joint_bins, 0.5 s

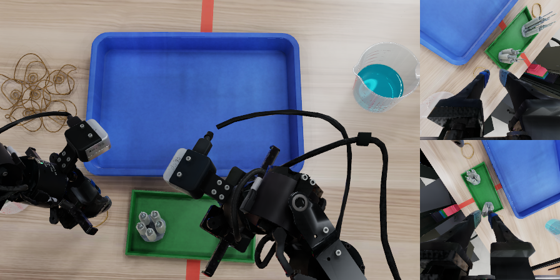R joints 9 21 -33 115 30 24 -89, 212 -41 152, 15 30 -94, 91 -42 1, 12. L joints -7 -38 24 86 -51 -31 64, 231 125 81, 6 -49 -87, -68 -66 33, 19. Camera 53 -39 900, 32 2 -95, 7 -100 0

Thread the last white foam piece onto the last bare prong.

136 141 107 117 128 117 152 22 115 114 169 125 172 112 95 54
